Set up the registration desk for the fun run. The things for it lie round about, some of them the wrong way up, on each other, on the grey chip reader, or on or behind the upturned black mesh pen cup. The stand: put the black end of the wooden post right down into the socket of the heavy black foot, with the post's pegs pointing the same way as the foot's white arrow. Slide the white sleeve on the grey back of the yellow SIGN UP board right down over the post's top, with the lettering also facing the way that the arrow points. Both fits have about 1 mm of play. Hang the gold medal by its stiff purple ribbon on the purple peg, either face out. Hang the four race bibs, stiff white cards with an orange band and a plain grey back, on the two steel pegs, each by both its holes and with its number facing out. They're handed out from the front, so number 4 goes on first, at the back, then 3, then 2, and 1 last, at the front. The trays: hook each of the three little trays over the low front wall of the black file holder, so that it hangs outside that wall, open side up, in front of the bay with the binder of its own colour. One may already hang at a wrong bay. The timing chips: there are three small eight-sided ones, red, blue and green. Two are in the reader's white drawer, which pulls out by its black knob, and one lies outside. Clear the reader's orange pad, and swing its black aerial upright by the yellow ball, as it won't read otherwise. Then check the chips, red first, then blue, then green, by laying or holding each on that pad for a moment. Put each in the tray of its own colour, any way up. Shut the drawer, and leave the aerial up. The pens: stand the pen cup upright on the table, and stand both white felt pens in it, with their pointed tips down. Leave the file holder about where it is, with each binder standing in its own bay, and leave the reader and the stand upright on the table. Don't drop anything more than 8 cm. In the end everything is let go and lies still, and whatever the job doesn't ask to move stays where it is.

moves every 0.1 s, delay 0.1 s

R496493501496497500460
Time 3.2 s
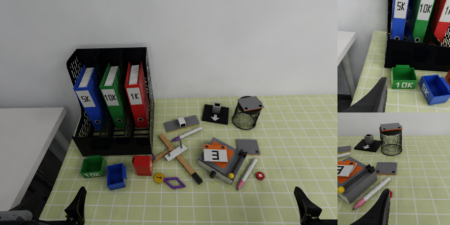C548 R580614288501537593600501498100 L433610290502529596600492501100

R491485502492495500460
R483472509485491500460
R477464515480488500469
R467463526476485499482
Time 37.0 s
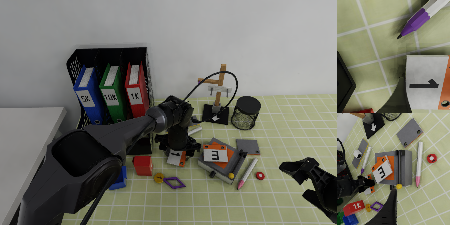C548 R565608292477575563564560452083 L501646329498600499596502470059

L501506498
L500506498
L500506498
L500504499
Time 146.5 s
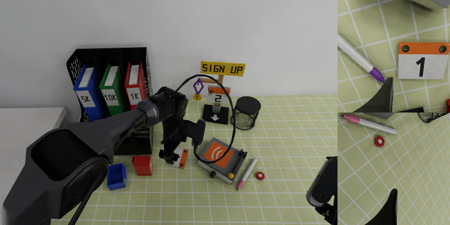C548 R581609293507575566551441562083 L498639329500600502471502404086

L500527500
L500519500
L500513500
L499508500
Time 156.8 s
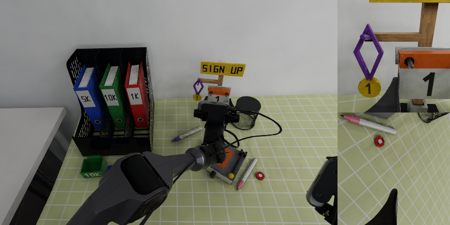C548 R581609293507575566551441562083 L539620371524502597597497476072

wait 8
L500499500499500500514
L500500500499500500511
L500500500500500500506
hold
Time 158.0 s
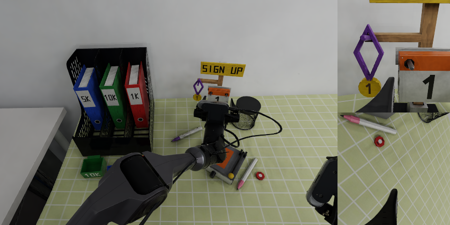C548 R581609293507575566551441562083 L539620371524503597597496476083

hold
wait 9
L499501487
L497501475
L491493466499501501500
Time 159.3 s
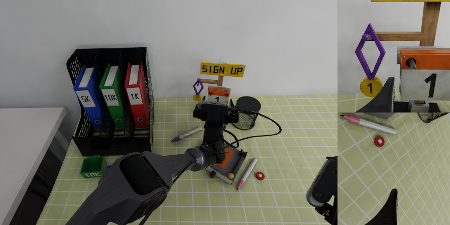C548 R581609293507575566551441562083 L538621370523503597597497477083

L490482462498503501500
L479467470496506504500
L470456480494508507500
L463463489490512514500
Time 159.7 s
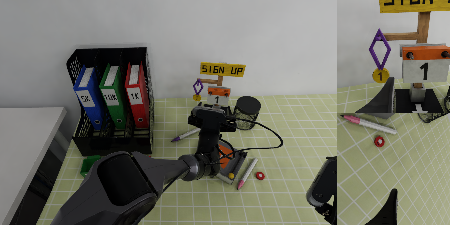C548 R581609293507575566551441562083 L533615359527508596596501473083

L458475497487514520500
L453496497483517526500
L450509494481520530500
L445518484480522531500
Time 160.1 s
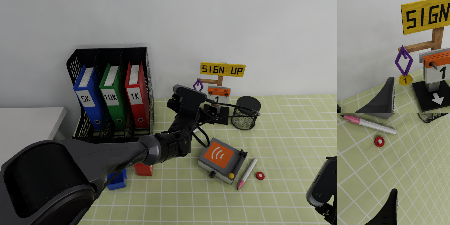C548 R581609293507575566551441562083 L515607359538532587588518455083

L441521475479522532500
L437522464479522530500
L436522457479521528500
L437520450478520525500
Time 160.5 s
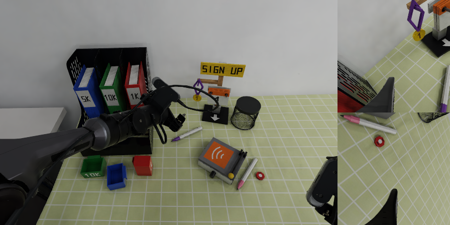C548 R581609293507575566551441562083 L496612352540559570569531434083

L438519446478519523500
L440517441478517521500
L441516438479516519500
L444516436478515517500
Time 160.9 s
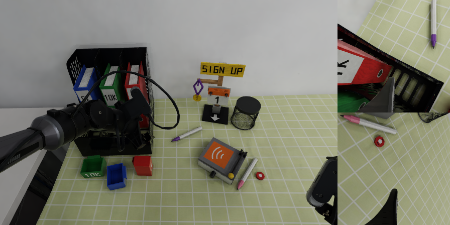C548 R581609293507575566551441562083 L474616336534582547546529416083

L446518435477515515500
L455525444478513513500
L463531453479512512500
L474533467483509509500
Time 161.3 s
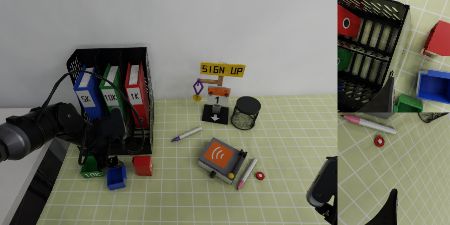C548 R581609293507575566551441562083 L456622318524594523529516406083

L482533477485507507500
L489528484488505505500
L493522487491504503500
L497514490494502501500
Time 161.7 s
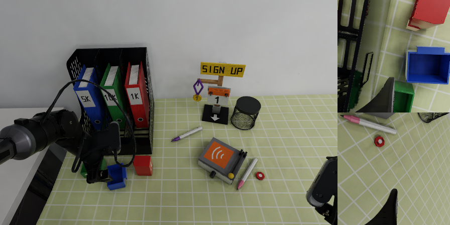C548 R581609293507575566551441562083 L450630313517598510521506402083

L499509492495501500500
L500505493496501500500
L501504494497501500500
L501504495
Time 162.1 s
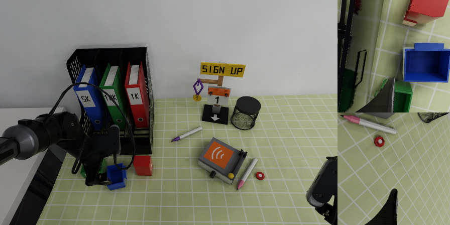C548 R581609293507575566551441562083 L449632312516598507520504402083

L501504495
L501503495
L501502496
L501501497
L501501498
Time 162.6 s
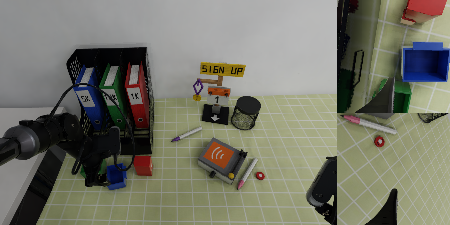C548 R581609293507575566551441562083 L449633311516599506519503402083

L501500499
hold
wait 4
L503506501
L505512501
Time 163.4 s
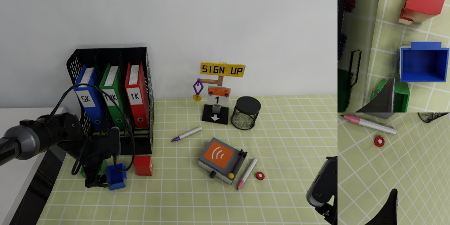C548 R581609293507575566551441562083 L449633310516599505519502402083

L506521501
L507528503
L506526504
L505522504
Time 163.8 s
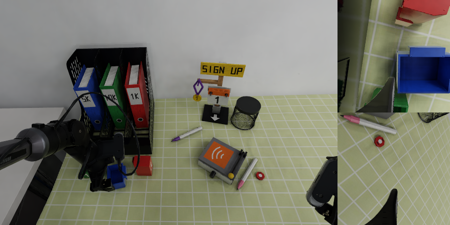C548 R581609293507575566551441562083 L450640310516599503520500402083

L504514504502501499500
L503510503
L502506503
L501503502
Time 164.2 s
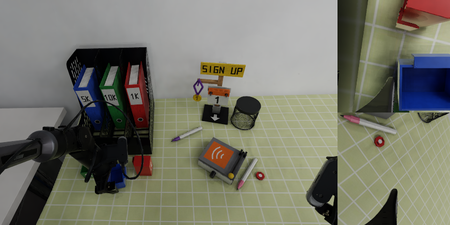C548 R581609293507575566551441562083 L452645310517599503519500402083

L500502502
L500501502
L500501502
hold
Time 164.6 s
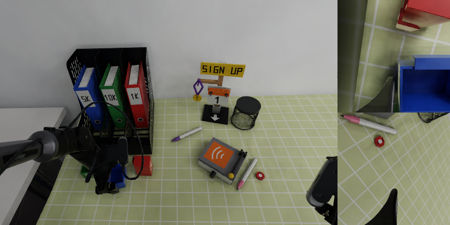C548 R581609293507575566551441562083 L452645310517599503519500402083

hold
hold
hold
hold
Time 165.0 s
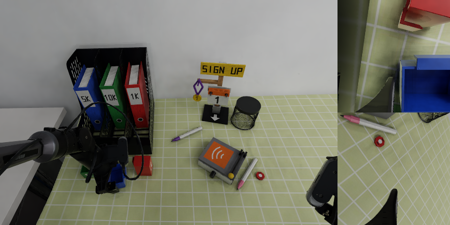C548 R581609293507575566551441562083 L452645311517598504519501402083

L501500500500500500493
L501500500500500500493
L500500500500500500486
L500500500500500500486
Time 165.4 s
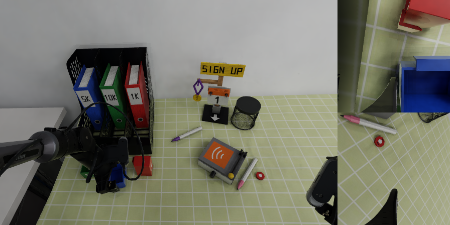C548 R581609293507575566551441562083 L452645311517598504519501402074

L500500500500500500486
L500500500500500500489
L500500500500500500493
L500500500500500500493
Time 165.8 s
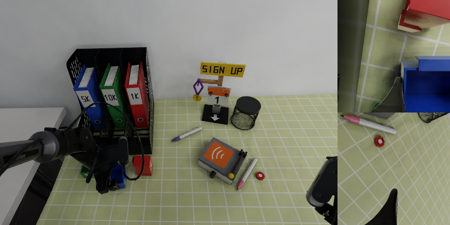C548 R581609293507575566551441562083 L452645311517598504519501402066

L500500500500500500493
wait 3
L499488500
L499475500
L494464500499491501490
L488457500498483502490
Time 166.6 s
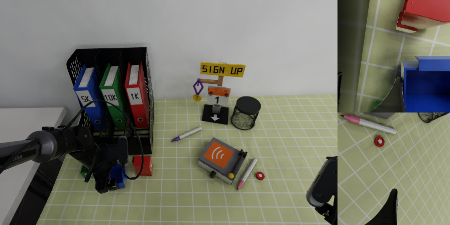C548 R581609293507575566551441562083 L452642310517598504519501402066

L480462498496472503490
L474469497495465504490
L472474499496461505490
L471476501497459506490
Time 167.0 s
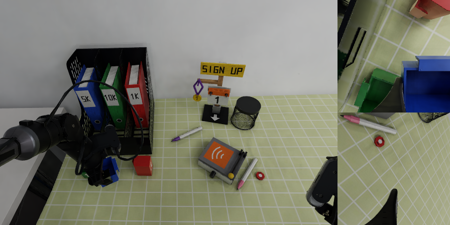C548 R581609293507575566551441562083 L447632309513599503547497412066

L471476508500458506490
L470475514502458505490
L470474522505458505490
L470473527508458504490
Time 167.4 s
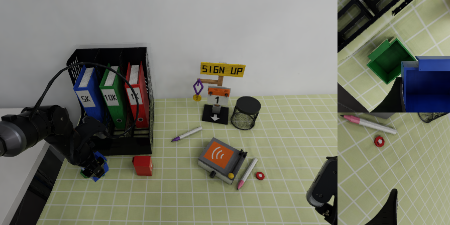C548 R581609293507575566551441562083 L439626312504600506582500442066

L471474528509460504490
L472475528510462503490
L477482523508470503490
L481489518506476502490
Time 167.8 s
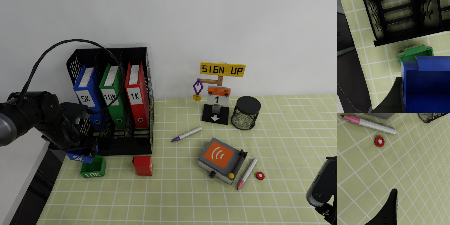C548 R581609293507575566551441562083 L432619321497599515598506482066

L487499512504486502490
L491504509503493501490
L493502508503497501490
L494500505
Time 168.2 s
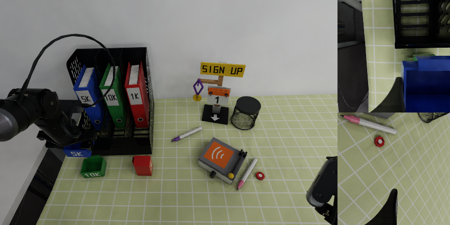C548 R581609293507575566551441562083 L429620324493598517600507497066

L495499503
L496498502
L496498502
L496498502
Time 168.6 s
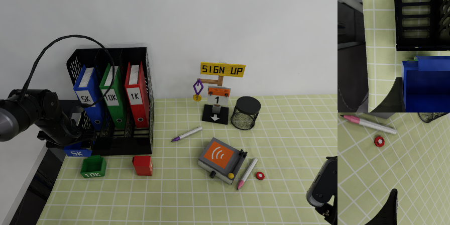C548 R581609293507575566551441562083 L429620325493598517600507498066

L497498501
L498499501
hold
hold
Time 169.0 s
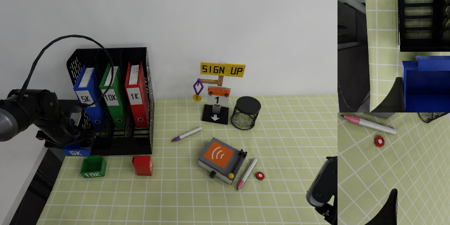C548 R581609293507575566551441562083 L428620325492598518600508499066

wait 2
L501501502
L501503503499501500490
L501505505
L501507507
L501505508
L501504508
L501505506
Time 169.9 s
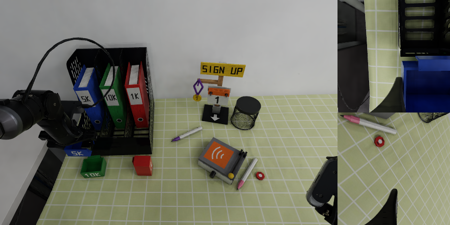C548 R581609293507575566551441562083 L428623326492598516600508499066

L501506504
L501509502
L501512500
L501513500
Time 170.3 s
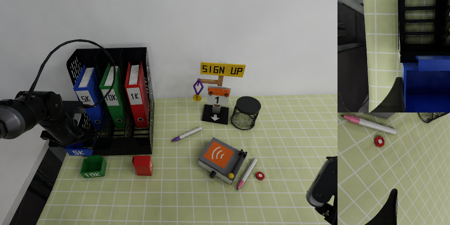C548 R581609293507575566551441562083 L428624327492598518600508499066

L501511500
L502507500
L502504500
L501503500
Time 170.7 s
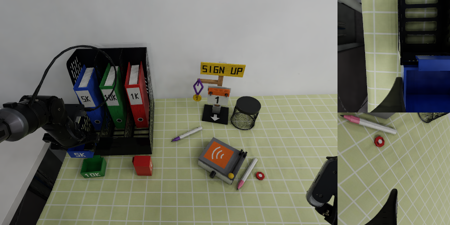C548 R581609293507575566551441562083 L428626327492598517600508499066

L501503500
L501503500
L501502500
hold
hold
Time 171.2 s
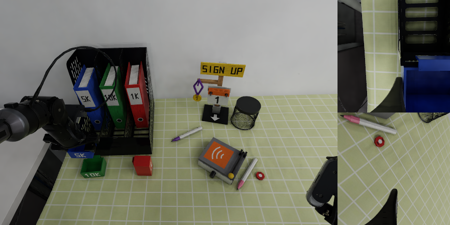C548 R581609293507575566551441562083 L428627327492598517600508499066

hold
L500500500500500501514
L500500500500500501511
L500500500500500501506
hold
